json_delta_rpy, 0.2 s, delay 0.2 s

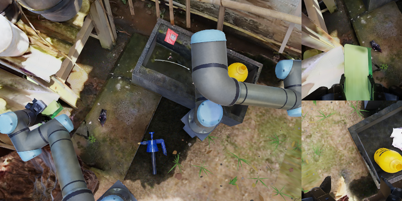R -170 -673 469, 0 0 -100, 100 -9 0, 88. L 535 247 471, 15 -28 -95, -99 -5 -14, 40. Camera 23 51 1727, 17 -16 -97, -69 -72 0

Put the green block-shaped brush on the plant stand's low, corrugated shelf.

{"left": {"position": {"x": 52.5, "y": 19.4, "z": -2.4}, "rotation": {"roll": -0.7, "pitch": 2.1, "yaw": 4.8}, "grip": 0.00}}
